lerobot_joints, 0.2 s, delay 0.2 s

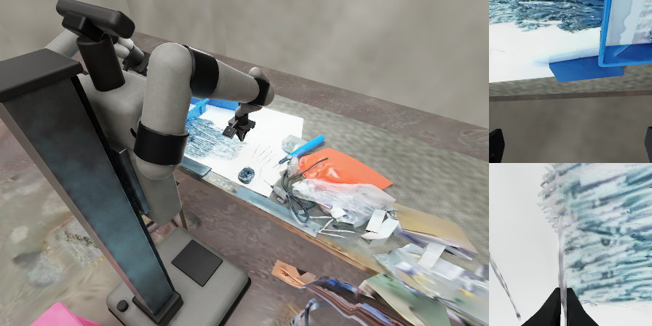R joints -61 2 -77 -46 -48 -45 -50, 469 7 59, 1 -1 -100, -2 100 -1, 4. L joints 51 78 114 -141 18 -68 -87, 276 249 362, 57 1 -82, 1 100 2, 89. Camera -274 -513 775, 60 41 -69, 57 -82 0
{"right_j1.pos": -60.5, "right_j2.pos": 1.8, "right_j3.pos": -77.5, "right_j4.pos": -46.3, "right_j5.pos": -47.8, "right_j6.pos": -44.5, "right_j7.pos": -50.1, "right_grip.pos": 4, "left_j1.pos": 51.4, "left_j2.pos": 78.2, "left_j3.pos": 113.8, "left_j4.pos": -141.1, "left_j5.pos": 18.0, "left_j6.pos": -68.2, "left_j7.pos": -87.3, "left_grip.pos": 99}

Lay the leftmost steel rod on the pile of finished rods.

{"right_j1.pos": -60.1, "right_j2.pos": -0.5, "right_j3.pos": -77.4, "right_j4.pos": -46.5, "right_j5.pos": -46.4, "right_j6.pos": -43.2, "right_j7.pos": -52.5, "right_grip.pos": 0, "left_j1.pos": 51.4, "left_j2.pos": 78.2, "left_j3.pos": 113.8, "left_j4.pos": -141.1, "left_j5.pos": 18.0, "left_j6.pos": -68.2, "left_j7.pos": -87.3, "left_grip.pos": 99}
